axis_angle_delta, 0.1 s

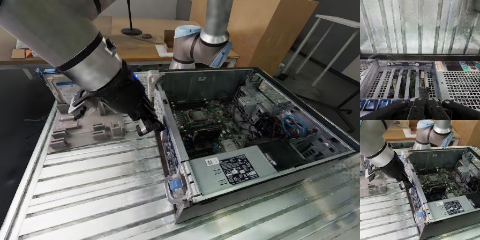R 457 -220 141, 0 51 -86, -100 0 0, 0. Camera 685 -269 415, -63 28 -72, 29 95 12

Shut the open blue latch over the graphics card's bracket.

position: 0.0 0.4 0.0; rotation: -0.60 -0.80 0.02 0.1
